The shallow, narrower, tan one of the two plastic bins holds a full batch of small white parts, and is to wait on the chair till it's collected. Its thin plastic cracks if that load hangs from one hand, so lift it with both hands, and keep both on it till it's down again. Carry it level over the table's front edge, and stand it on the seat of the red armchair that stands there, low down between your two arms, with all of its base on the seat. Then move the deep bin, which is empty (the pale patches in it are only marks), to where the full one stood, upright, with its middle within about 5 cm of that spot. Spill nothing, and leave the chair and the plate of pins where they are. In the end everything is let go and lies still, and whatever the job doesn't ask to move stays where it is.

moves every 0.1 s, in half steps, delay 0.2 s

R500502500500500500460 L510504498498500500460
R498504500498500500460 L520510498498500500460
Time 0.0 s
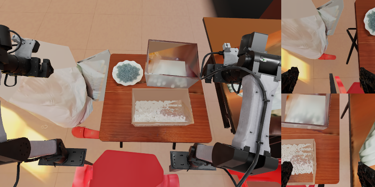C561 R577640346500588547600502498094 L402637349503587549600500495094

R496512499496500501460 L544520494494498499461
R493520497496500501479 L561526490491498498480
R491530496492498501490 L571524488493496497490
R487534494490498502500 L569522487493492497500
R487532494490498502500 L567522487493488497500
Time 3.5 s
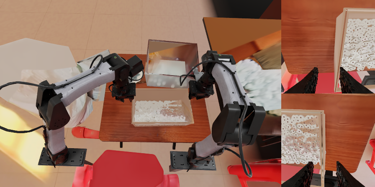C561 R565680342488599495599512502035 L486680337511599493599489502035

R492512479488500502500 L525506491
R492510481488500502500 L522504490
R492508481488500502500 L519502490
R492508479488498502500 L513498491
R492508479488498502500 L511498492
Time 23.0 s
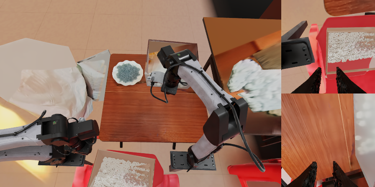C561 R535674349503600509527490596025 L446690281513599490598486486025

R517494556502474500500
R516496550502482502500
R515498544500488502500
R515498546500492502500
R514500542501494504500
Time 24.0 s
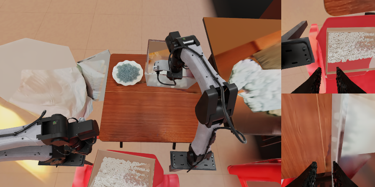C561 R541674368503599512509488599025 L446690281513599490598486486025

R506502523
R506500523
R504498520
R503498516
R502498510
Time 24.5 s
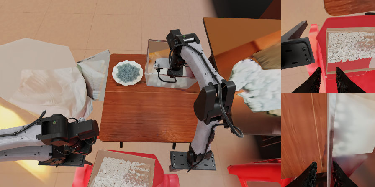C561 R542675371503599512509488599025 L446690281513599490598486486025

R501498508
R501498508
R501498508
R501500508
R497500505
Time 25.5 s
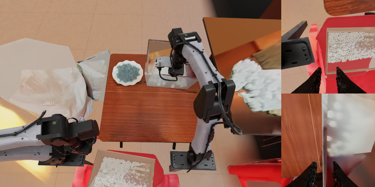C561 R543675373503599512509488599025 L446690281513599490598486486025

hold
hold
hold
R500508502500500500509
R500516502500500500509
R503530504500502500505
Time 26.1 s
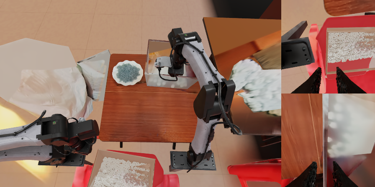C561 R543675373502599512509488599027 L446690281513599490598486486025

R503542506
R503546506
R502538510
R500526510
R500520510
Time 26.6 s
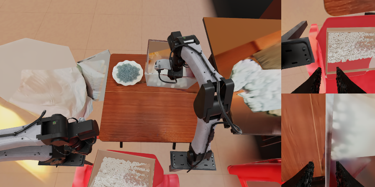C561 R543680372502600510509490599034 L446690281513599490598486486025

R502522510
R503526506
R503528506
R503526506
R501520506
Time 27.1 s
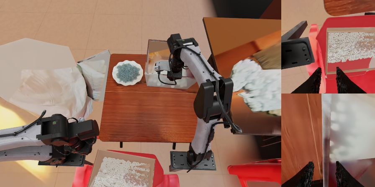C561 R543683373502599511509489599034 L446690281513599490598486486025

R501516506
R503514504
R502514502
R502514500
R502512500
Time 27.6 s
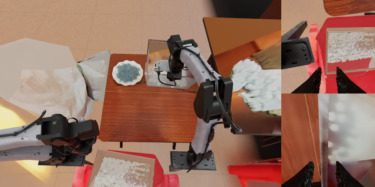C561 R543684374501599512510488599034 L446690281513599490598485486025

R502508502
hold
hold
hold
hold
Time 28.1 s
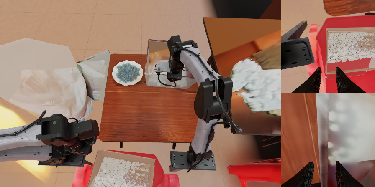C561 R543686374501599512510488599034 L446690281513599490598485486025

hold
hold
R500500498500500500466
R500500498500500500466
R500500498500500500486
hold
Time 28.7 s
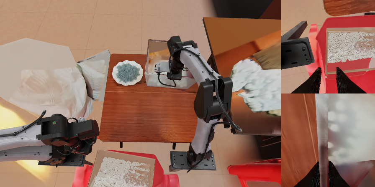C561 R543686374501599512510488599008 L446690281513599490598485486025

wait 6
R500494498
R502488498
R501472496
R501456496
R501446494
R501438496
R500446502
R500454510508500500497
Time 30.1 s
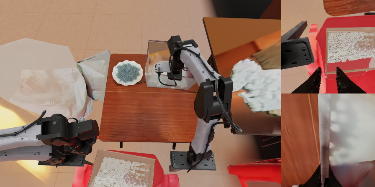C561 R544685372502600508509491599003 L446690281513599490598485486025

R499460516510500500497
R497460519512500500497
R498460521512500500497
R498462523513500502497
R498468521512500500497
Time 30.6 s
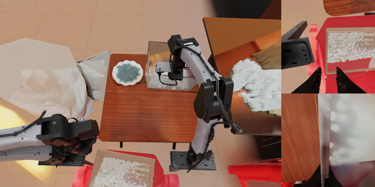C561 R544683370502600506509494599003 L446690281513599490598485486025

R499480516510500500497
R501490508506500499497
R501494506
R501494506
R499494506
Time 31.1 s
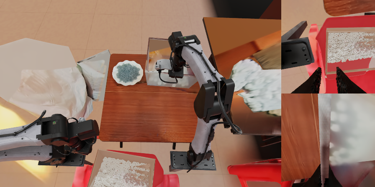C561 R544679372501600509509491599003 L446690281513599490598485486025

R499494506
R501494506
R501494506
R501494506
R501496504
R501496504
R500498502
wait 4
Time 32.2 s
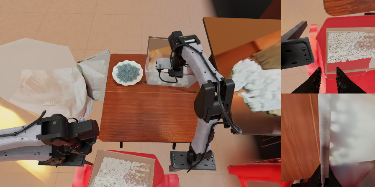C561 R543679372501600510509490599003 L446690281513599490598485486025

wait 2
R502498487
R499498476
R500500447
R500504425
R495506411
R489506410
R488510415
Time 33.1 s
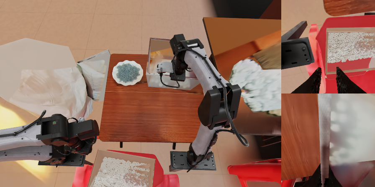C561 R545677365502599512509488599003 L446690281513599490598485486025

R492512416
R492514416
R492516416
R490516414
R488516415496500499497
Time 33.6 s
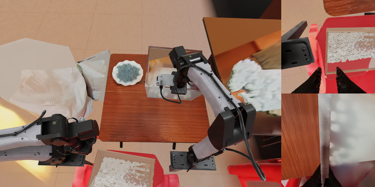C561 R543676347501599513508487599003 L446690281513599490598485486025

R487518413495498497497
R487518413493498497497
R485520411491498496497
R487522411489498494497
R485524409488498492497
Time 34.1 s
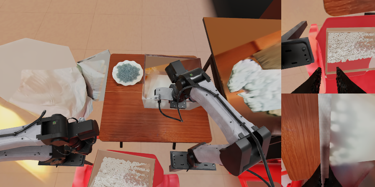C561 R539675331498599516505484599003 L446690281513599490598485486025

R486526407488498490497
R483526410488502490497
R486526417488504490497
R497526442490508488497
R503534453489510486497
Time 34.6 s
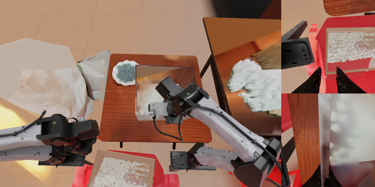C561 R532675315495599516497484599003 L446690281513599490598485486025

R507538462491510485497
R507542462491508485497
R507536470493506487497
R506534480496506489497
R508534488498506488497
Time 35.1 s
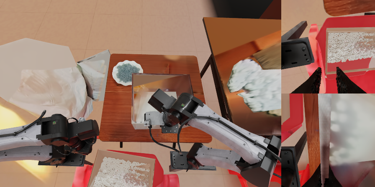C561 R529678307496599512498488599003 L446690281513599490598485486025

R509536492498506488497
R509536494498504488497
R509536494500502490497
R509534494500502490497
R509528494500502488497
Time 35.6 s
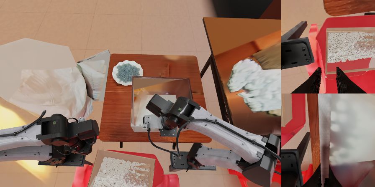C561 R528681304496599512500488599003 L446690281513599490598485486025

R512522498500502488497
R512520500500502488497
R514520499498502488497
R516520499497502486497
R516520497497502486497
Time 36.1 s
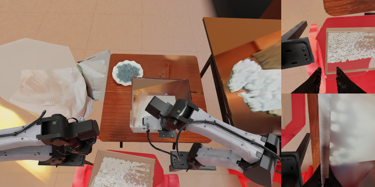C561 R527683304495599512500488599003 L446690281513599490598485486025

R514520497498502488497
R512516498498500490497
R508510499497500493497
R504504499
hold
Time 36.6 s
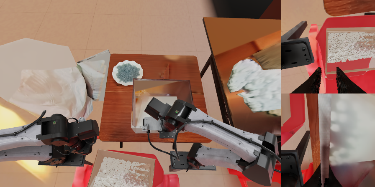C561 R529685304500599512500488599003 L446690281513599490598485486025

hold
hold
R502500498500500498532
R502500498500500498532
R501500496498500500522
R498500490
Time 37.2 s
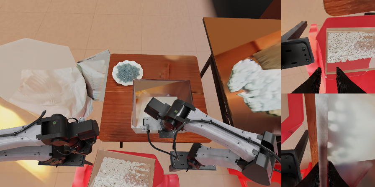C561 R529685305501599514500486599023 L446690281513599490598485486025

R498500490
R498500490
R498500490
R498490490
R500478490
R499452486
R501430484
R503418475
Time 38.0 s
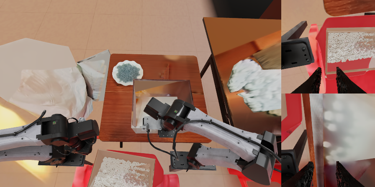C561 R528684305501599515500485599034 L446690281513599490598485486025

R512420467493500495500
R517434460491500494500
R520448457490502492500
R522472465492502491500
R520488476492504491500
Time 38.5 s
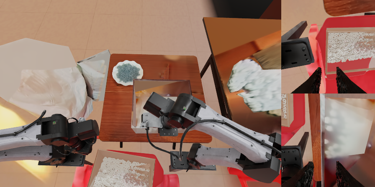C561 R526668302496599516499484599034 L446690281513599490598485486025

R516498487493504493500
R511498492495502495500
R507498495
R505498495
R505498495
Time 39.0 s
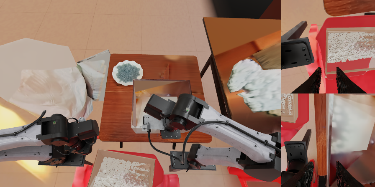C561 R528665299499599514500486599034 L446690281513599490598485486025

R503500495
hold
hold
hold
hold
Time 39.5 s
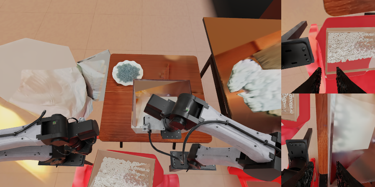C561 R528665299500599513500487599034 L446690281513599490598485486025

hold
hold
hold
hold
hold
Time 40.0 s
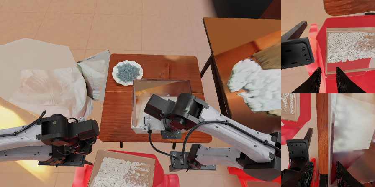C561 R528665299500599513500487599034 L446690281513599490598485486025

hold
hold
hold
hold
hold
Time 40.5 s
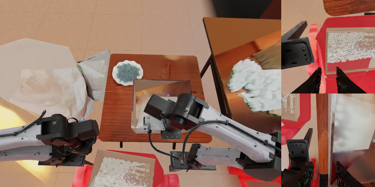C561 R528665299500599513500487599035 L446690281513599490598485486025

hold
hold
hold
hold
hold
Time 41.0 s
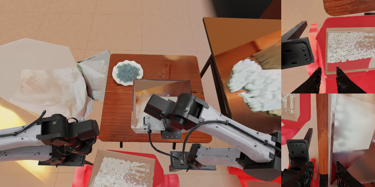C561 R528665299500599513500487599035 L446690281513599490598485486025

done
